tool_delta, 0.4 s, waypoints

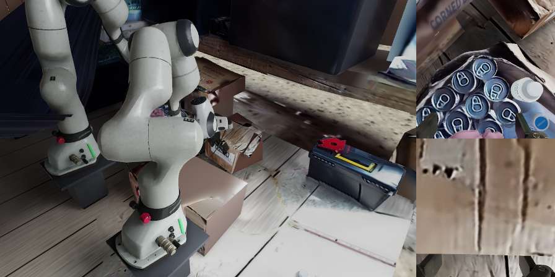R 57 792 1073, 29 92 25, 67 -1 -74, 88. L -195 596 1289, 19 98 6, 4 6 -100, 88. Camera 921, 0 56 83, 100 0 0

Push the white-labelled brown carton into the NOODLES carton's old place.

R570503534500499502500 L500500500500500500499
